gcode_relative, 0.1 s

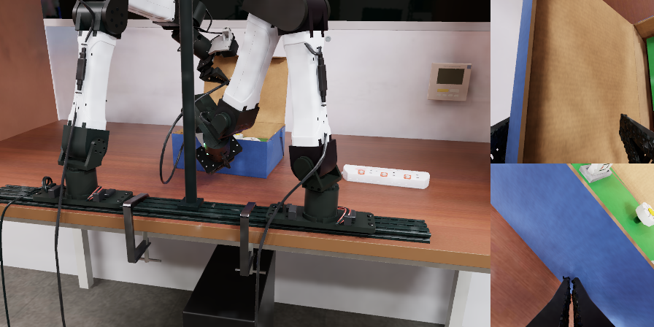R 247 17 39, 81 19 -55, 50 -72 49, 0. L 474 40 245, 49 -64 -59, -71 9 -69, 84. Camera -749 -257 367, 93 19 -31, 20 -98 1

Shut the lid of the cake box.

T2 G91 G1 X-12.7 Y1.5 Z0.4 A0.0 B-0.2 C0.0 S84.4
